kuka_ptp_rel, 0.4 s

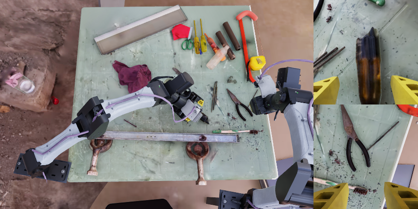R joints 0 96 78 -57 -5 -27, 361 -385 136, 26 8 -96, 45 -89 5, 39. L joints -52 157 138 -34 29 66, 332 -159 25, -6 -71 -70, -80 46 -39, 59. Camera -15 -58 1051, 32 6 -95, 17 -98 0

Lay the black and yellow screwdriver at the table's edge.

R: PTP_REL {A1 -7.97, A2 -9.19, A3 -0.75, A4 -5.58, A5 -0.49, A6 2.74}
R: GRIP(40.1)
L: PTP_REL {A1 0.02, A2 0.23, A3 -0.99, A4 1.35, A5 0.08, A6 -0.13}
L: GRIP(0.0)
